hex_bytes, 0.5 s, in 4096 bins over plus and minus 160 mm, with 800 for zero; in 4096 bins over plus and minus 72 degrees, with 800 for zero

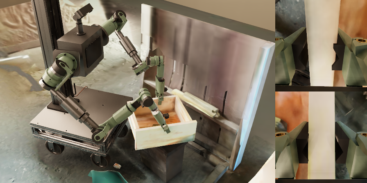R 180 1195 1340, 44 89 11, 23 1 -97, 21. L 151 1216 1651, 0 100 1, 23 1 -97, 20. Camera 1714, 0 56 83, 100 0 0

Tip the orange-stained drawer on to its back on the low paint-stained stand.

A5C7479D2903806613FFF59178B87B8087FF5D7FFF
